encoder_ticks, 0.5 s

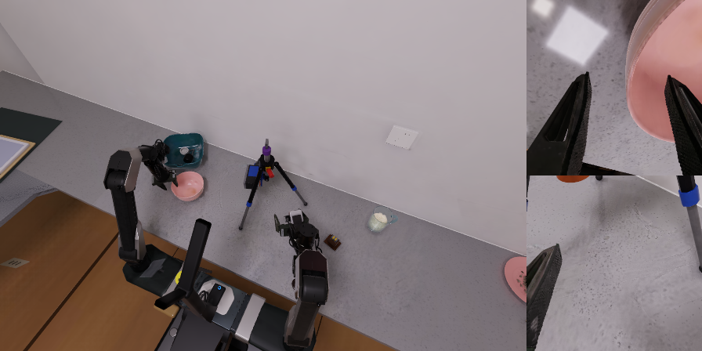R joints 18 96 -21 -63 18 -7, 349 -155 187, 75 60 -27, 63 -78 0, 88. L joints 16 110 -73 44 -8 -23, 319 396 80, 9 -13 -99, 61 -78 15, 46. Camera -161 -277 1152, 54 24 -81, 41 -91 0
2249,3141,1807,1326,2257,1966,88,2232,3304,1218,2551,1952,1788,46

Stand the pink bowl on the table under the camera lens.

2249,3141,1807,1326,2257,1966,88,2228,3316,1243,2515,1953,1784,46
